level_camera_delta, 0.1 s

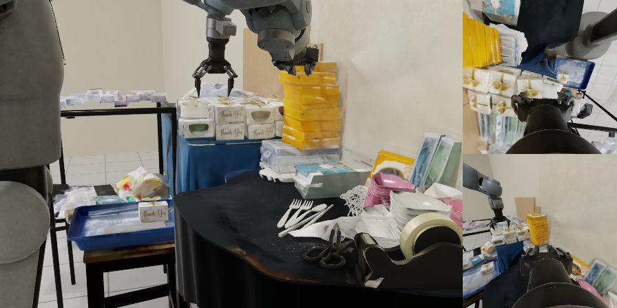R 156 50 958, 28 38 88, 95 -1 -30, 25. L -57 146 1359, -9 98 19, -92 -1 -38, 99. Camera 379, 0 24 97, 100 0 0

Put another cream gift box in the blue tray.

R500500500500500500501 L512498507500500500501
